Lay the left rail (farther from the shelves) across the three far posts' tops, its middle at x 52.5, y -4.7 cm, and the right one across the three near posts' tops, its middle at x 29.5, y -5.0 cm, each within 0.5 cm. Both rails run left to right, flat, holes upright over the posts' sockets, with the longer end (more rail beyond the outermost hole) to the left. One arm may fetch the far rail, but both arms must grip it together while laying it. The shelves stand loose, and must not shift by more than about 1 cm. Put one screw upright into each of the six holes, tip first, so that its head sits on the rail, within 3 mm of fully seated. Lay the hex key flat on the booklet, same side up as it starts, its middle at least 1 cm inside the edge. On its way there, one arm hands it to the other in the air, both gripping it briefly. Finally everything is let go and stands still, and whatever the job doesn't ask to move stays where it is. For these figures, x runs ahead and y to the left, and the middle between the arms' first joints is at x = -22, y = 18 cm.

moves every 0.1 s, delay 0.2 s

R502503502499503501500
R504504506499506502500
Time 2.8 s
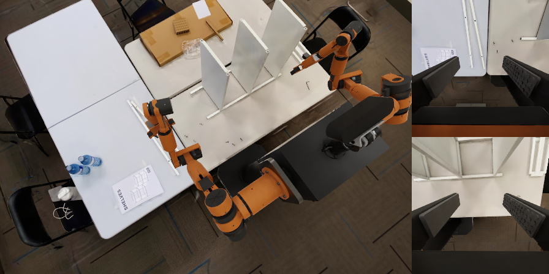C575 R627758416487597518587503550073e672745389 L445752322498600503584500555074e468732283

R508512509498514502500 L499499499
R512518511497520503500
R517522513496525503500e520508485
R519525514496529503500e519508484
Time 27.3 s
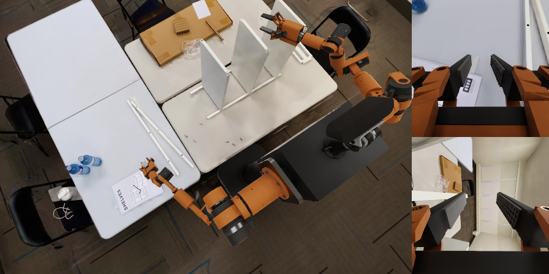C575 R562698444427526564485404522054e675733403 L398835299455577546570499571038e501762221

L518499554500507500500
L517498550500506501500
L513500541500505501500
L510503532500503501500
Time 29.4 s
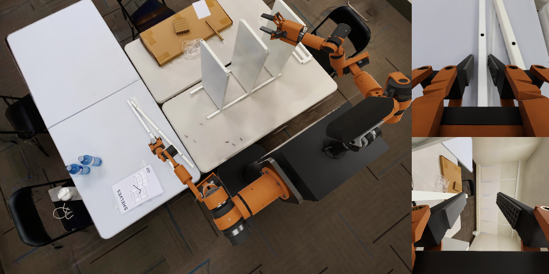C575 R562698444427526564485404522054e675733403 L405846337462576552581500559015e494760246

L500500500500500500486
L500500500500500500486
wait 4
L500494500
L500488500
L499475503
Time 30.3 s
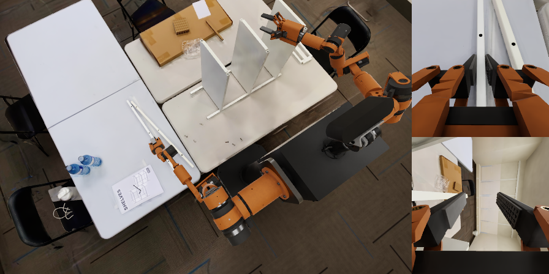C575 R562698444427526564485404522054e675733403 L406846336462577552581500559015e494760245

L497463506501501500490
L500456517501504500490
L504454526501507500490
L507453532501508500490
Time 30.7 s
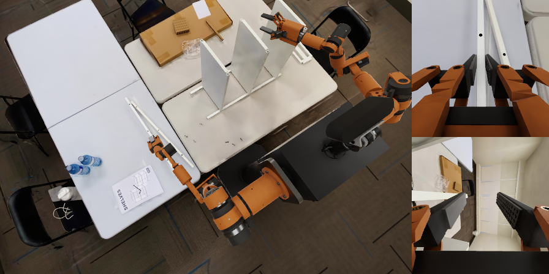C575 R562698444427526564485404522054e675733403 L406834339464577553581499558015e494761244

L510455532500508500490
L512454533500509501490
L513455532500510501490
L513455532500509500490
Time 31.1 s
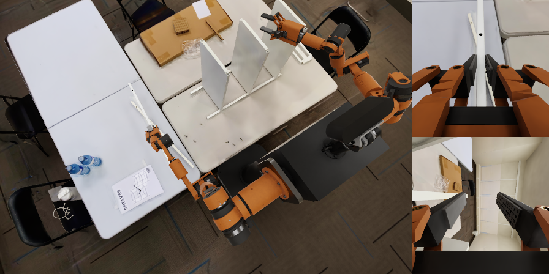C575 R562698444427526564485404522054e675733403 L410812354471577557589499546015e487757250

L513454532500509500490
L514453531501509501490
L514454530501509501490
L515454530500509501490
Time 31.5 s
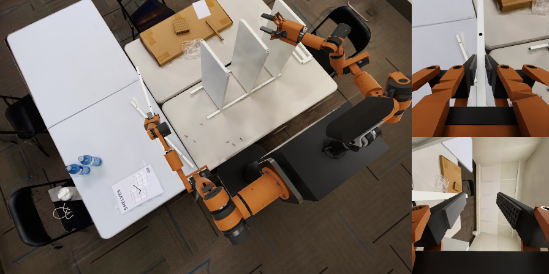C575 R562698444427526564485404522054e675733403 L417793367479577561594499533015e479752259

L514453530500508502490
L514452529501508502490
L516452528502508501490
L517452528502508501490
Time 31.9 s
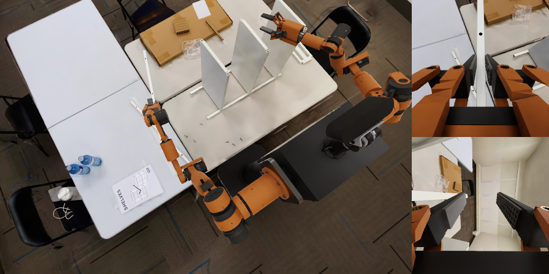C575 R562698444427526564485404522054e675733403 L423773379486576563598501520015e473744270

L517452528502508501490
L519452527502508501490
L520453526502508501490
L521453525502509501490
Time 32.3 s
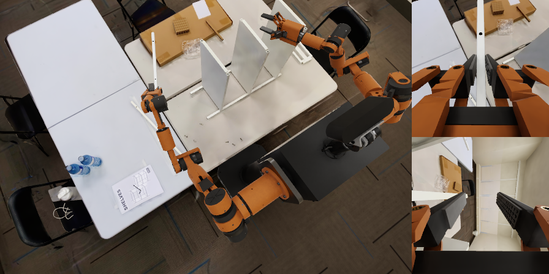C575 R562698444427526564485404522054e675733403 L429756390492575566599502510015e468736279

L523453525502509501490
L526454525503509502490
L528455524503510502490
L531457523503511502490
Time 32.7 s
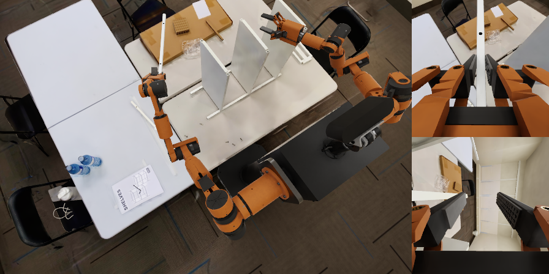C575 R562698444427526564485404522054e675733403 L439736401500573568600503497015e465724290

L533458522503511503490
L537462521503511503490
L540465521503512503490
L544469521502513504490
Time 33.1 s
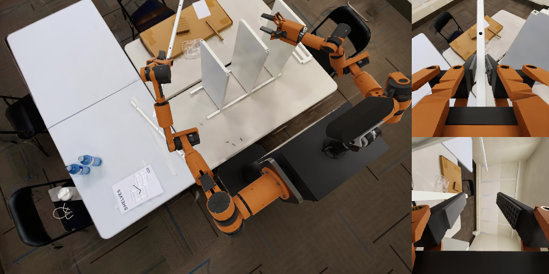C575 R562698444427526564485404522054e675733403 L453718410509570570598507481015e466712299

L546472520502513504490
L548477519503513505490
L550481518503514505490
L552485518502514506490e508480512
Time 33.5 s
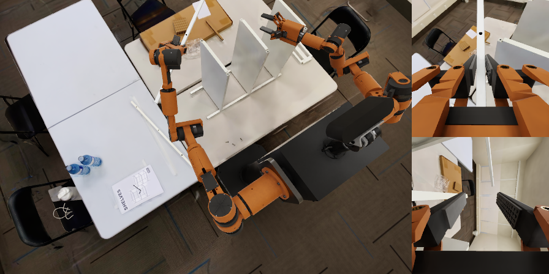C575 R562698444427526564485404522054e675733403 L475705420519569570590515460015e470701308

L553487518503513506490e507481511
L553491517504513507490
L553493516504513508490
L554494516504513508490
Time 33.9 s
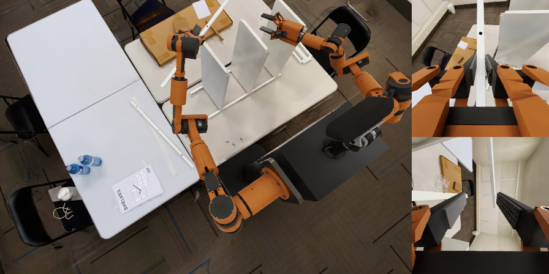C575 R562698444427526564485404522054e675733403 L497700428527568568578526443015e475694314

L554495516504513508490e515483511
L553497515505512509490e513484509
L550497514506511509490
L541500511505510507490
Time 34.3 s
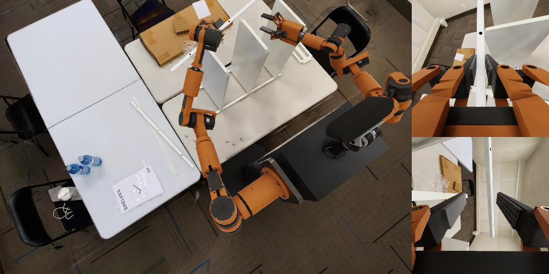C575 R562698444427526564485404522054e675733403 L521699435531568567561539431015e483688319

L533501508504508506490
L521503505503504504490e501494502
L511505502e494496499
L503504501
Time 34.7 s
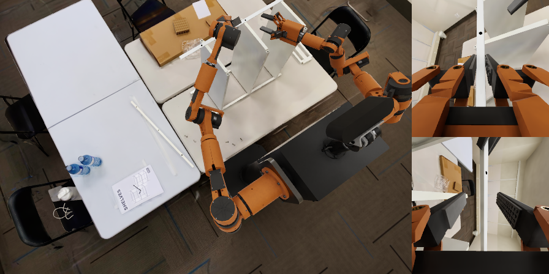C575 R562698444427526564485404522054e675733403 L535699439533567567549548427015e488686321

hold
hold
hold
R495501504
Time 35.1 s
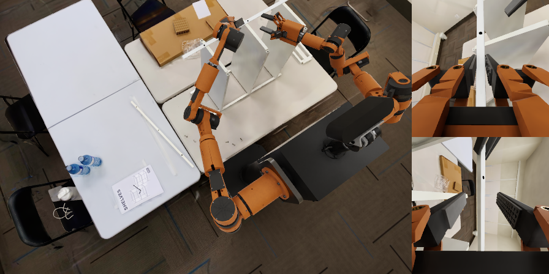C575 R562698444427526564485404522054e674733403 L536701439533566567548549428015e487685321

R489503509
R486504512500499500493
R485505515500499500493
R485505514500500500487e487507494
R486505511500500500492e485508493
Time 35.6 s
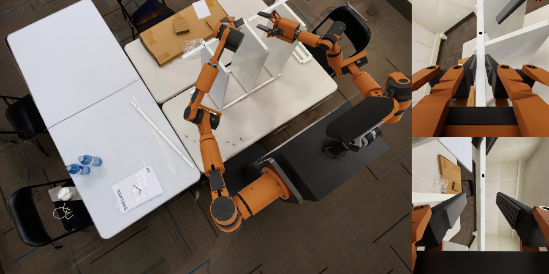C575 R557700450427526563485404522048e672733403 L536701439533566567548549428015e487685321

R489504507500499501487
R493502506500500500492
R497501503500500500463
R499500500500500500468
